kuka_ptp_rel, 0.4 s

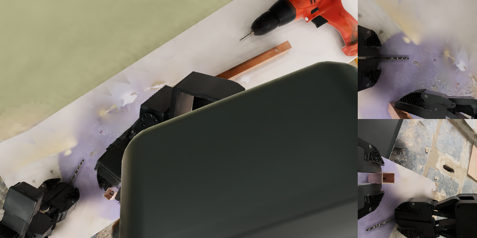R joints -8 -15 57 -116 32 39 69, 182 157 34, -23 67 -71, 94 34 1, 16. L joints 45 102 -11 -128 50 6 2, 243 243 15, 28 -48 -83, -87 -49 -1, 4. Camera 121 39 824, 14 -9 -99, -55 -84 0

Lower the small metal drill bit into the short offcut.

R: GRIP(0.0)
L: PTP_REL {A1 -6.49, A2 3.87, A3 -16.27, A4 5.05, A5 -10.62, A6 -21.78, A7 4.28}
L: GRIP(0.0)
